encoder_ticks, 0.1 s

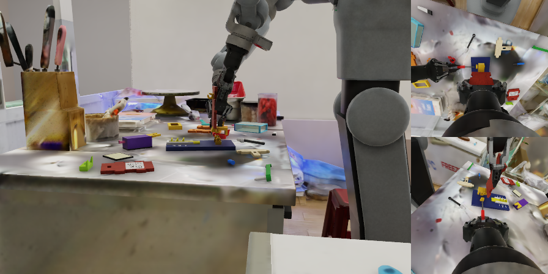R joints -151 -45 68 89 41 19 -25, 440 -132 28, 4 66 -75, 94 22 25, 14. L joints 137 85 -83 -106 -6 25 58, 422 -20 121, 34 9 -94, -23 97 1, 87. Camera 256 1110 236, 17 -97 -18, -99 -17 0
327,1535,2823,3059,2513,2270,1759,14,3610,3018,1107,844,1984,2328,2708,87

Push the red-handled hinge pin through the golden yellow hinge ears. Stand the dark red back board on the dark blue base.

334,1529,2811,3060,2520,2275,1766,0,3633,3007,1093,849,2005,2334,2723,47
